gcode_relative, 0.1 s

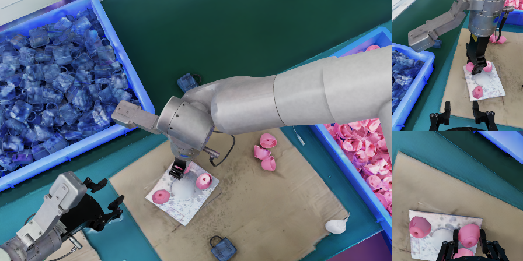R 412 -69 30, 3 4 -100, 58 -82 -2, 33. L 399 90 129, 28 -77 -57, -94 -34 0, 37. Camera 169 26 1011, 29 -14 -95, -45 -89 0

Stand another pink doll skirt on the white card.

T1 G91 G1 X0.5 Y-0.3 Z-0.8 A0.0 B-0.2 C0.1 S45.3
T2 G91 G1 X0.0 Y0.0 Z0.0 A0.0 B0.0 C0.0 S38.2
